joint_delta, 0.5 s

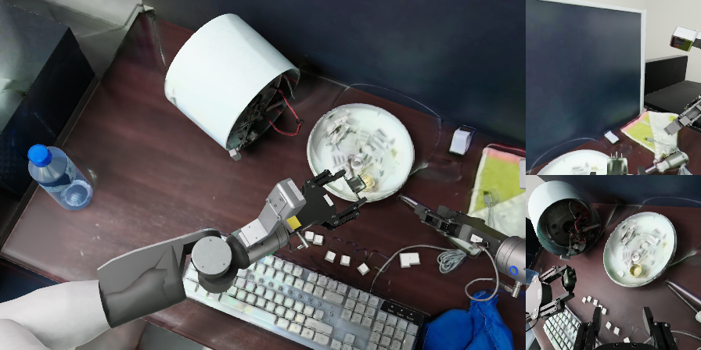R joints 23 40 -18 -99 85 68 -4, 472 -101 182, 34 72 -60, 44 -69 -58, 51. L joints -8 46 45 -116 -39 6 13, 457 44 177, 80 -57 -19, -58 -82 0, 51. Camera 113 54 1089, 32 13 -94, 38 -92 0

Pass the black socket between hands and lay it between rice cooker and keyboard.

R711490272732473505798499 L500500500500500500500460
